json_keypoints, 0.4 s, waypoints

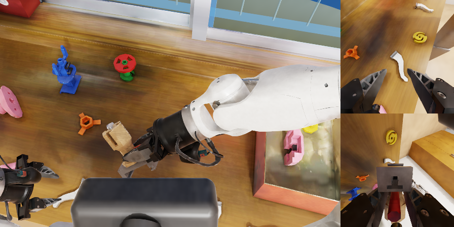R 267 73 210, -18 82 -54, -82 17 55, 30. L 221 279 66, 17 -50 -85, -97 -23 -6, 54. Camera 0 -25 854, 49 2 -87, 2 -100 -1
{"right": {"points": [288.7, -25.5, 275.0, 286.9, 68.9, 196.8, 246.2, 77.6, 224.1]}, "left": {"points": [200.4, 339.3, 167.8, 185.3, 270.2, 64.0, 257.2, 287.4, 68.5]}}

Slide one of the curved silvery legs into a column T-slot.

{"right": {"points": [288.8, -25.5, 275.2, 274.9, 71.5, 205.1, 258.5, 75.0, 216.1]}, "left": {"points": [190.0, 341.8, 162.7, 173.6, 273.1, 59.1, 244.0, 292.0, 61.1]}}
